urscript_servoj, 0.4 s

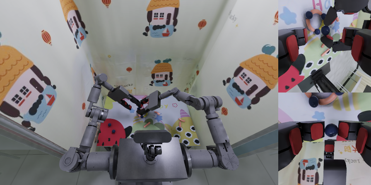R joints 18 97 95 54 50 52 74, 538 52 122, 10 66 -74, -99 14 -1, 5. L joints -6 97 -66 -20 -67 104 -21, 526 91 180, -9 -64 -77, -16 -75 64, 106. Camera -124 56 1162, 65 -1 -76, -2 -100 0
servoj([0.3156, 1.6952, 1.6626, 0.9453, 0.8730, 0.9044, 1.2957]) # right
rq_move(243) # right
servoj([-0.1074, 1.6958, -1.1598, -0.3481, -1.1768, 1.8124, -0.3715]) # left
rq_move(0) # left

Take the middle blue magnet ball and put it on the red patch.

servoj([0.3189, 1.7097, 1.6573, 0.9129, 0.8680, 0.9220, 1.3318]) # right
rq_move(255) # right
servoj([-0.1022, 1.6909, -1.1598, -0.3527, -1.1762, 1.8133, -0.3711]) # left
